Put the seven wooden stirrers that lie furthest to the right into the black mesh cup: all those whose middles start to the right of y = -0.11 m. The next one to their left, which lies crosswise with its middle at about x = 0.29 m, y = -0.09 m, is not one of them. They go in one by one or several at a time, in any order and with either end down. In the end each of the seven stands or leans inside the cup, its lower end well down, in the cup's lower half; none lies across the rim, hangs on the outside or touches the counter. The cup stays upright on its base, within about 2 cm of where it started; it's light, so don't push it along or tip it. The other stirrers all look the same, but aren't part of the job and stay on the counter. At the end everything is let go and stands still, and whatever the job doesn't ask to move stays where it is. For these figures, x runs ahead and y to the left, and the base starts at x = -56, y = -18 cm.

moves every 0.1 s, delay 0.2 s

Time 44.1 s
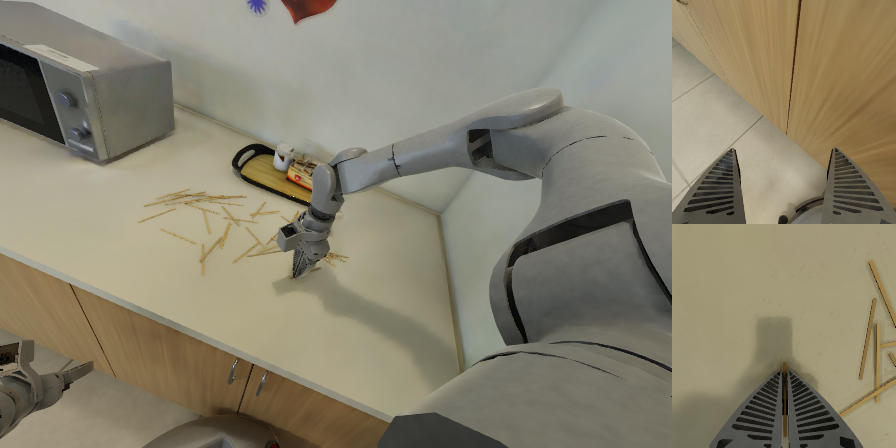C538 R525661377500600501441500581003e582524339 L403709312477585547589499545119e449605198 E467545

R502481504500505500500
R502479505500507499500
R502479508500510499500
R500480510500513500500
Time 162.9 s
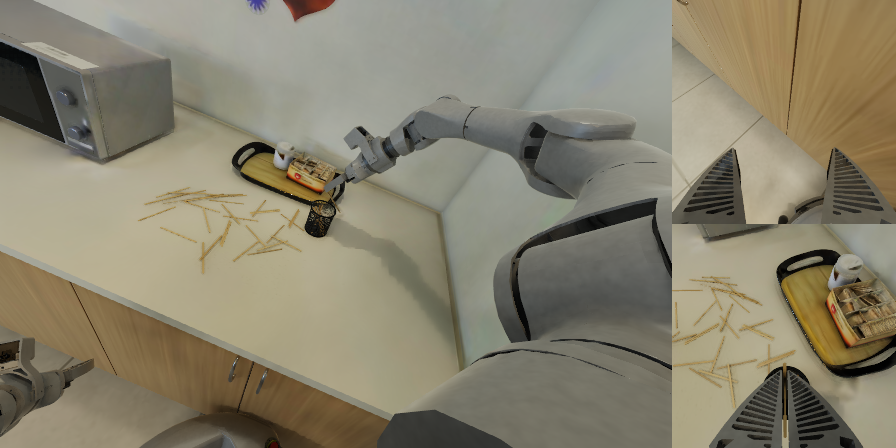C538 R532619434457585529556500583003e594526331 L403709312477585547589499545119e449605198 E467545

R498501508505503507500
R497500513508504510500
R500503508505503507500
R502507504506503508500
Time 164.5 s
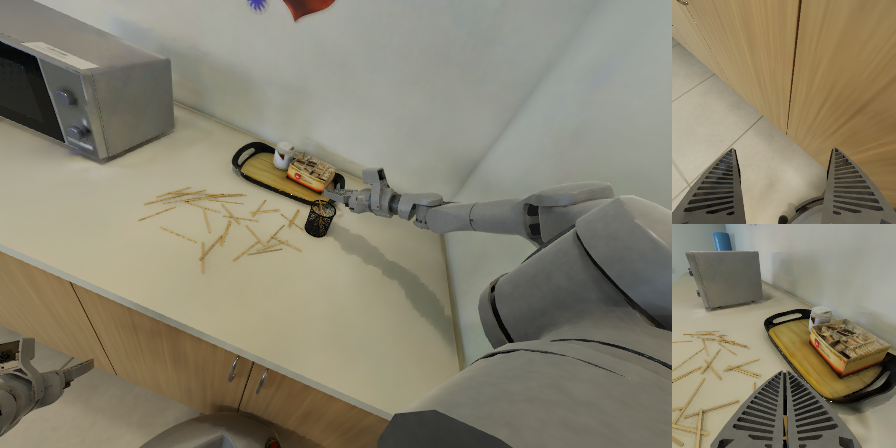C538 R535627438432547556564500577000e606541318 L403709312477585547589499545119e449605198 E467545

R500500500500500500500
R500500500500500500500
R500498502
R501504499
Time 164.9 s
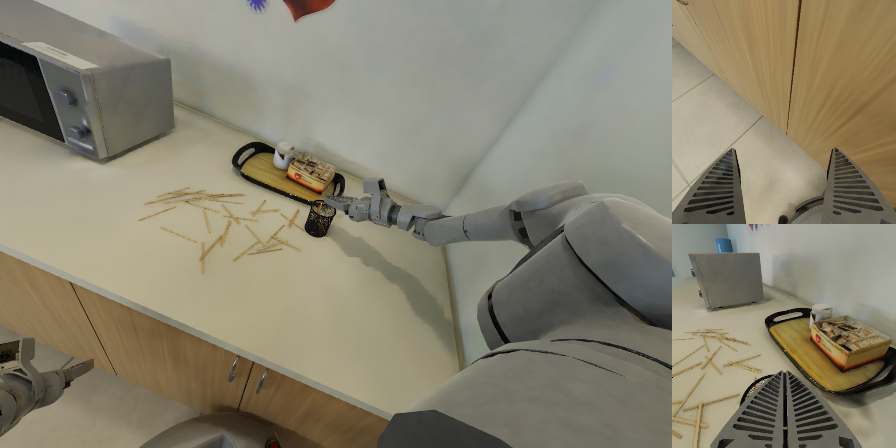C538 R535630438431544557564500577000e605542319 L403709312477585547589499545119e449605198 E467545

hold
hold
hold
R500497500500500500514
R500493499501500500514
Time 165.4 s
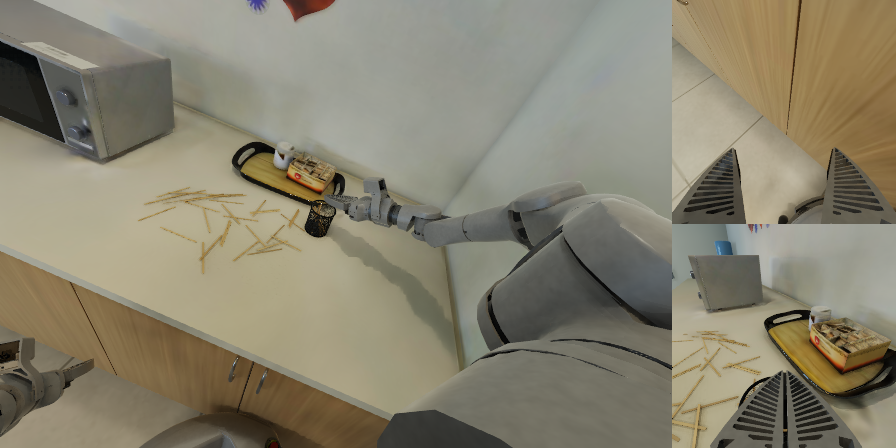C538 R535630438431543558564500577000e605542319 L403709312477585547589499545119e449605198 E467545

R501490499498500496509
R502490500495500493500
R502479502493501491510
R504478498491501489509e506475495
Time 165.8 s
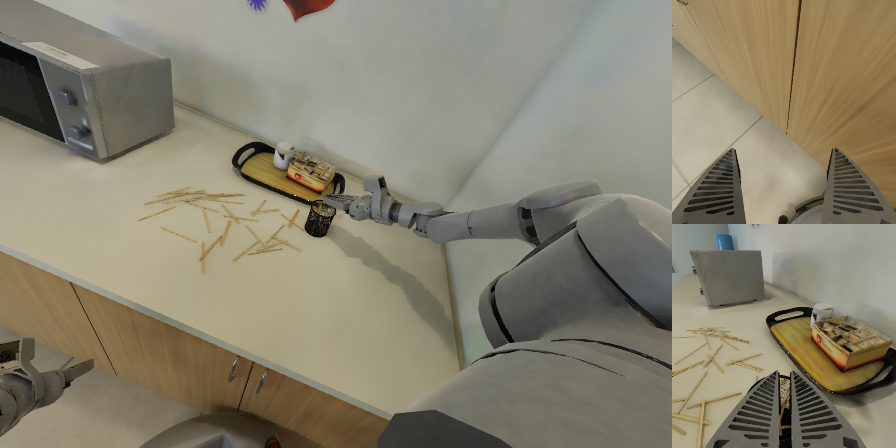C538 R535628436432548556563499578013e606540318 L403709312477585547589499545119e449605198 E467545

R504473498491501490514e503476498
R499465502493500490511
R502473496492500488517
R504479492491500487513
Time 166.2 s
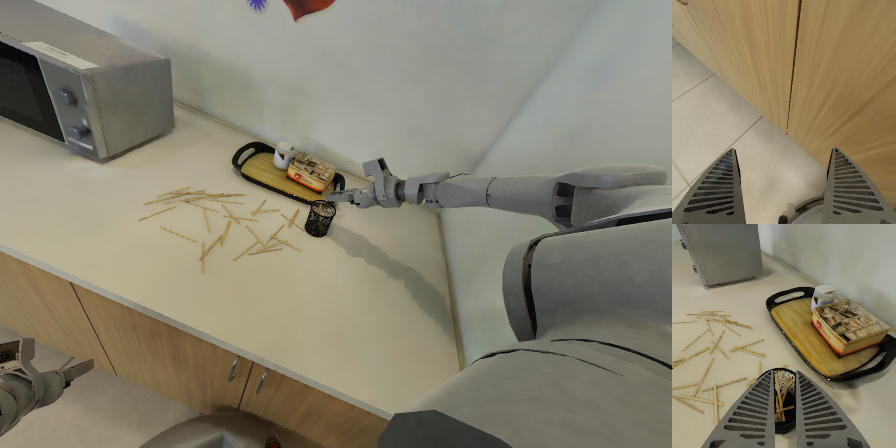C538 R538623433441565548563500577027e608531317 L403709312477585547589499545119e449605198 E467545

R504479492491500488517
R505482490490500487512
R505484491491500488513
R504485494493500490509
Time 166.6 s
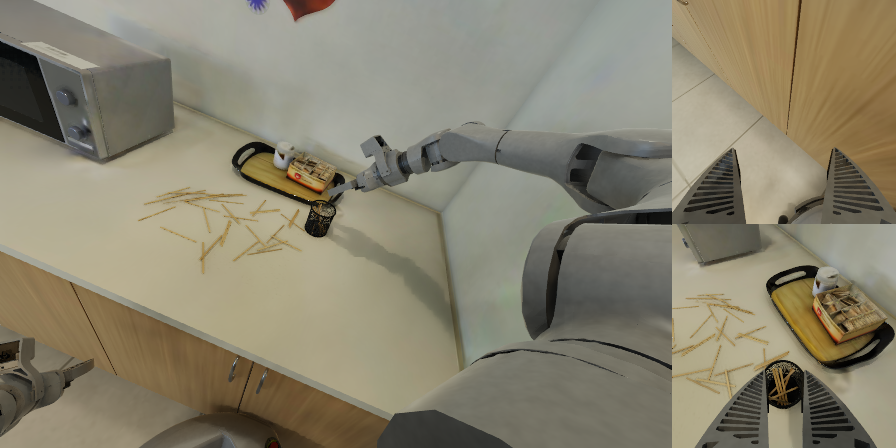C538 R540616429454581537564500577048e605522321 L403709312477585547589499545119e449605198 E467545

R503492497496500495505
R501498500
R502502499
R501502499
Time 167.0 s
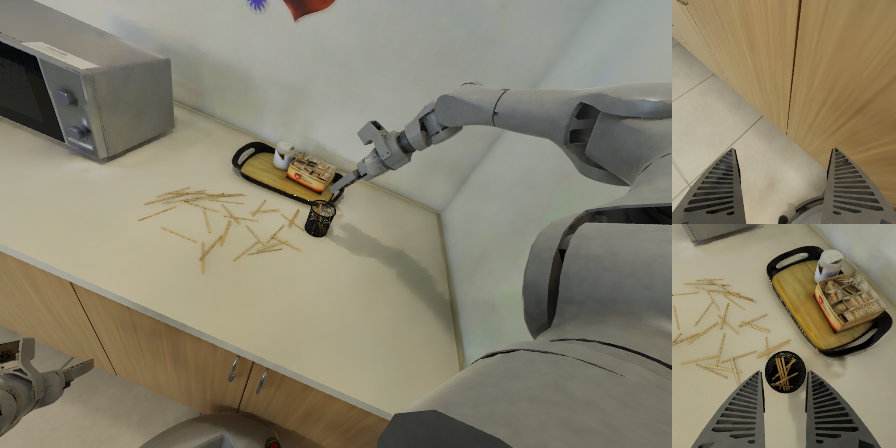C538 R541611427463588531564500577057e600514326 L403709312477585547589499545119e449605198 E467545

hold
hold
hold
hold
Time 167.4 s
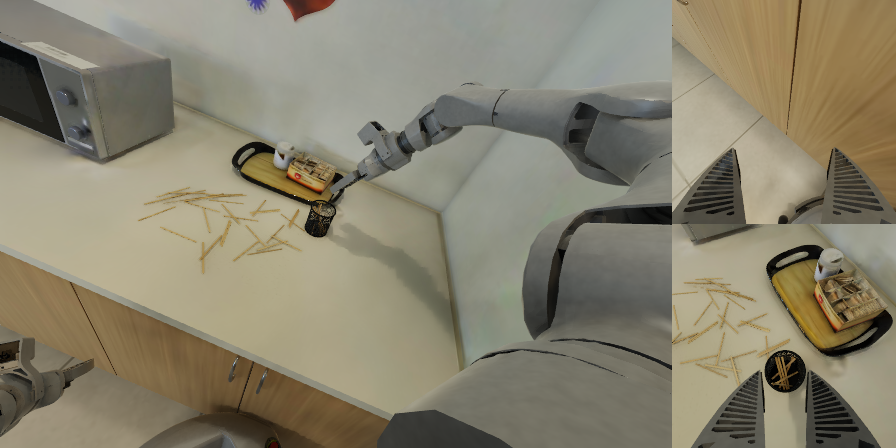C538 R541611427463588530564500577058e599514326 L403709312477585547589499545119e449605198 E467545

hold
hold
hold
hold
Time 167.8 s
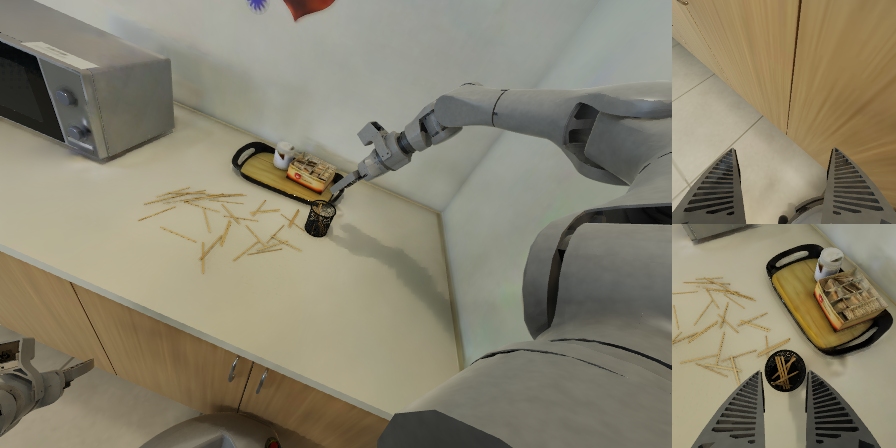C538 R541611427463588530564500577058e599514326 L403709312477585547589499545119e449605198 E467545

hold
hold
hold
hold
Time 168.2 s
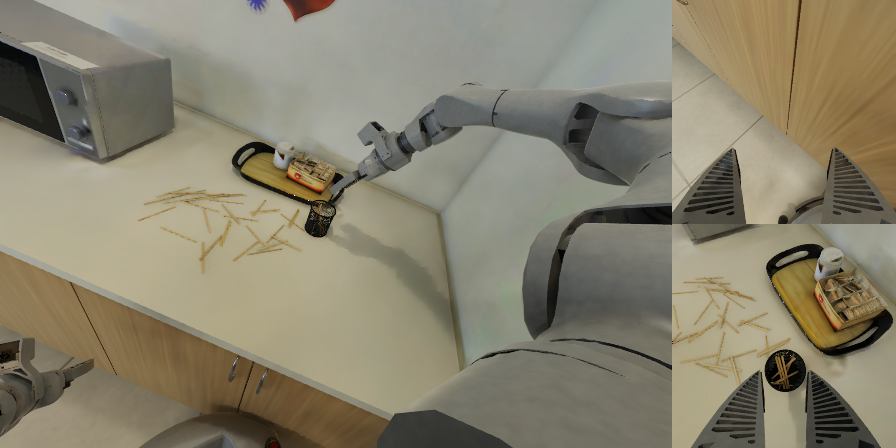C538 R541611427463588530564500577058e599514326 L403709312477585547589499545119e449605198 E467545

done
